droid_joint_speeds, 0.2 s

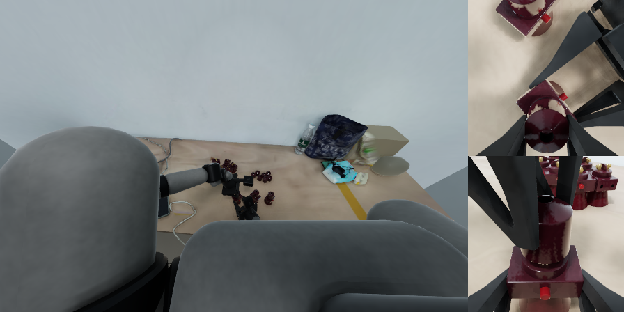R joints 35 15 -24 -93 -14 -22 -5, 392 35 35, 84 52 -18, 52 -85 -1, 47. L joints -29 42 -64 -107 -10 35 -48, 402 45 83, -3 -35 -94, -100 9 0, 28. Torso joints 708. Base. Camera 62 60 702, 69 0 -72, 0 -100 0

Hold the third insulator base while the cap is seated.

[0.00, 0.00, 0.00, 0.01, 0.00, 0.00, 0.00, 0.55, -0.18, -0.06, -0.09, 0.29, -0.30, -0.71, -0.41, 0.76, 0.000, 0.000, 0.000, 0.00]
